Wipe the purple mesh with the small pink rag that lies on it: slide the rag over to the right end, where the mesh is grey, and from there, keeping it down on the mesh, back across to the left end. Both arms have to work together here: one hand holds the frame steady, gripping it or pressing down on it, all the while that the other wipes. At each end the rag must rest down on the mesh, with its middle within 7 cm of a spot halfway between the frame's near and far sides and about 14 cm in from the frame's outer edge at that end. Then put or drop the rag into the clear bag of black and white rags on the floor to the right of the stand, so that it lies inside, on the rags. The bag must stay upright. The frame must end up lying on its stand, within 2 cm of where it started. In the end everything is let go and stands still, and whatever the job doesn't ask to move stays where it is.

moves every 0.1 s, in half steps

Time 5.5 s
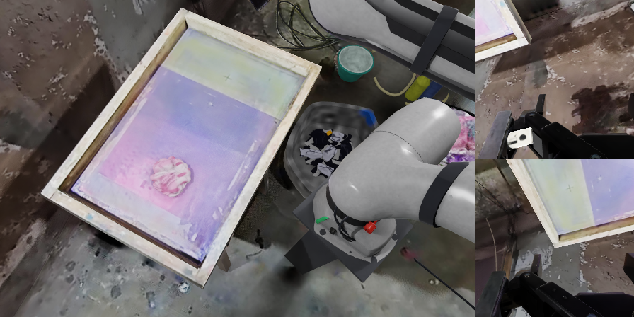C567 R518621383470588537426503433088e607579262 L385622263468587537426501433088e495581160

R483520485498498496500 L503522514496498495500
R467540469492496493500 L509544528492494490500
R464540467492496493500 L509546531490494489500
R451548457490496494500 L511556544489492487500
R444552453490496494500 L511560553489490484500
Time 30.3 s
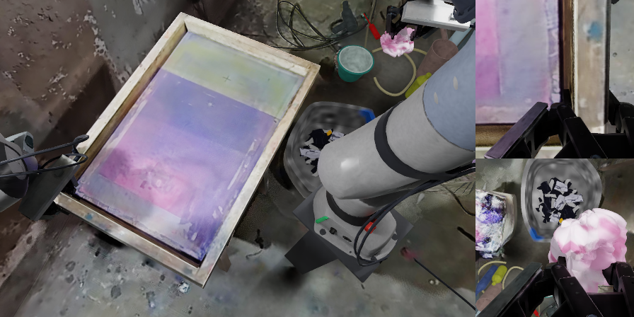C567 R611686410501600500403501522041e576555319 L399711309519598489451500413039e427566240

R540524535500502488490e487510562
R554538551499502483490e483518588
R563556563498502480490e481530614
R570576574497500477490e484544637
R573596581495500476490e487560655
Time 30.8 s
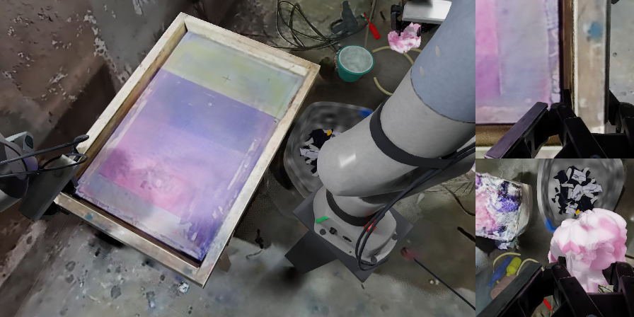C567 R621693419511599500403511522041e574559334 L399711309519598489451500413039e427566240

R573620585494498478490e494580666
R568646585495498481490e505600673
R563672582495496485490e517622671
R552698573494496490490e530642664
R540722561496498495490e542662653
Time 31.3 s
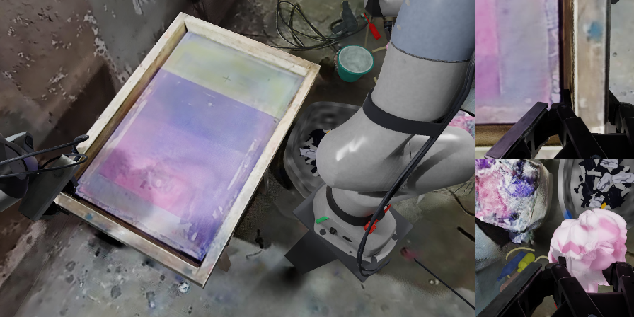C567 R631720432523597496404523517041e575577362 L399711309519598489451500413039e427566240

R526742546497498501490e551678637
R511758528501500505490e559692616
R497766510503502511490e563700593
R482768492503506514490e566706569
R469762474506508517490e566706546
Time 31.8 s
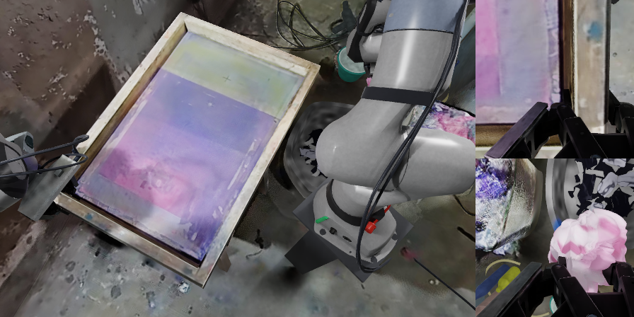C567 R631768432520598494403520514041e584610381 L399711309519598489451500413039e427566240

R457750463508512518490e562700525
R449734453509516520490e555692505
R444712446509518520490e548680489
R442688445512520519490e542664476
R441662446511520516490e534644469
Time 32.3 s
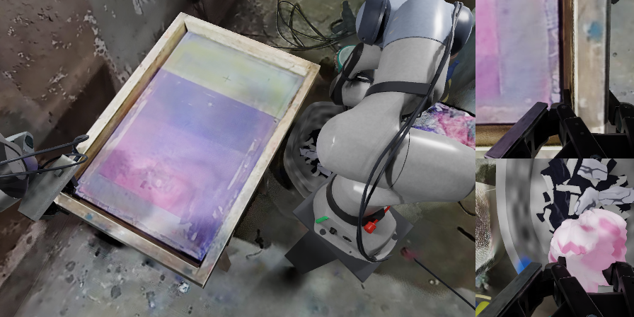C567 R620810419508600495403508521041e593643383 L399711309519598489451500413039e427566240

R445636451512520514490e528624465
R455608459509520512490e522600467
R465578472508518510490e517574471
R479548488508514507490e512548479
R490520501507510504490e510522487
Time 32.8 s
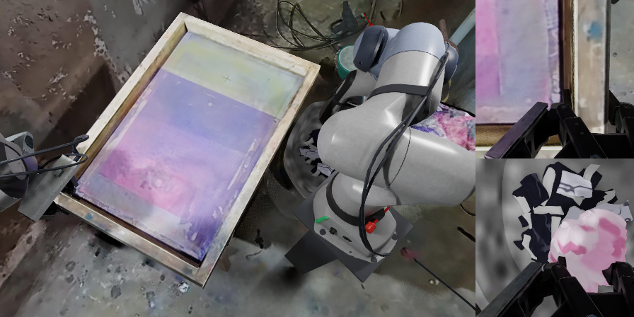C567 R611829410501600498404502528041e596661378 L399711309519598489451500413039e427566240

R498504508505508503490
R499496509503508502490
R500492507503506502490
R499494502503506502490
R498494499502506501490
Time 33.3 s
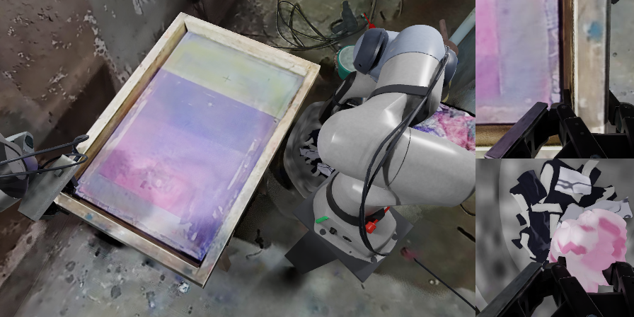C567 R611829411501600499404501529041e596662377 L399711309519598489451500413039e427566240

R498494499502506501490
R498494499
R498496496
R498496496
R499496495
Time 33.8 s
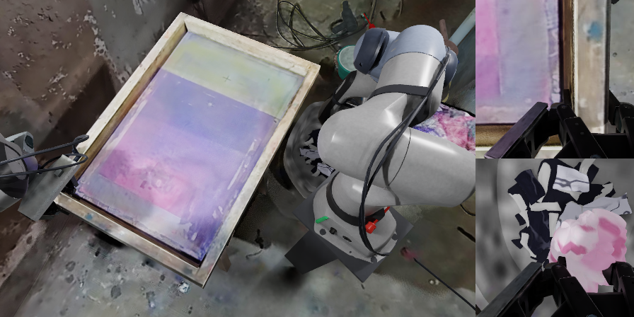C567 R611829412501600500405500532041e596662377 L399711309519598489451500413039e427566240

R499496495
R499496495
R499496497
R500496500
R502494501
